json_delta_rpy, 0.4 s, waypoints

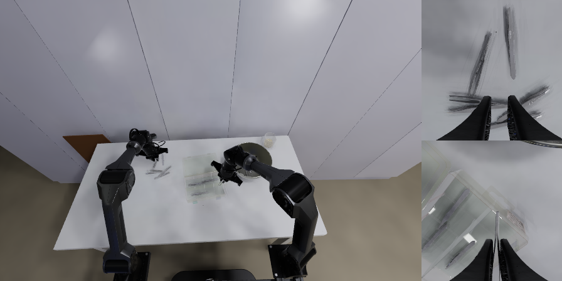R 322 -72 100, 3 15 -99, -63 -76 -13, 6. L 473 278 77, 8 -3 -100, 6 -100 3, 13. Camera -85 -7 913, 62 -1 -78, -4 -100 -1

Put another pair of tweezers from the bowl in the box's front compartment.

{"right": {"position": {"x": -18.0, "y": 37.9, "z": -23.0}, "rotation": {"roll": -0.5, "pitch": 6.8, "yaw": -26.2}, "grip": 0.00}, "left": {"position": {"x": 13.3, "y": 22.8, "z": -19.2}, "rotation": {"roll": 2.9, "pitch": 2.0, "yaw": -16.6}, "grip": 0.12}}
